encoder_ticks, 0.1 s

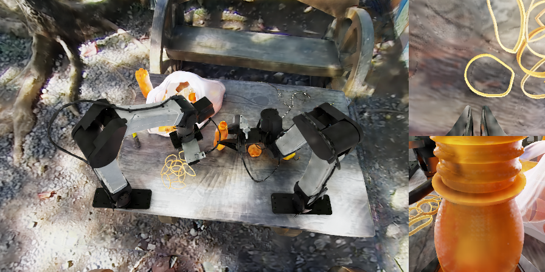R joints 29 102 20 60 -56 -18, 220 -32 82, 6 98 -21, 100 -7 -1, 44. L joints -49 98 64 -57 0 105, 188 92 51, -2 2 -100, -43 90 2, 10. Camera -189 11 878, 46 2 -89, 3 -100 -1
2372,3214,2278,2733,1414,1845,44,1491,3166,2772,1402,2049,3247,10

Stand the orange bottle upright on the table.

2371,3244,2269,2765,1415,1842,38,1491,3166,2772,1402,2049,3247,9
